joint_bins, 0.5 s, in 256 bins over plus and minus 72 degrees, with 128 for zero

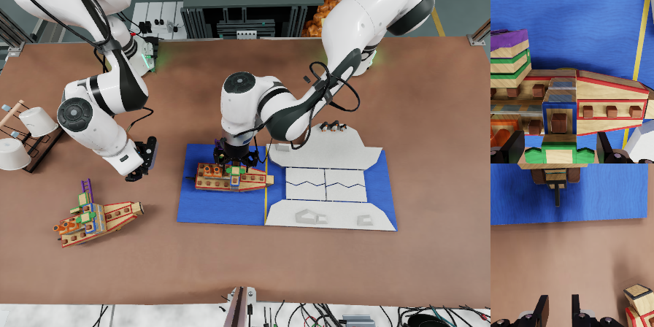R joints 21 16 -2 -112 0 128 -67, 577 -327 174, 0 -1 -100, 100 -7 0, 26. L joints -24 44 -30 -79 37 129 118, 576 -17 167, 26 -7 -96, 6 100 -5, 73. Camera 826 30 936, -33 -2 -94, 0 100 -2

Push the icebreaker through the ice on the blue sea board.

128 128 128 128 128 128 128 75 128 128 128 128 128 128 128 209
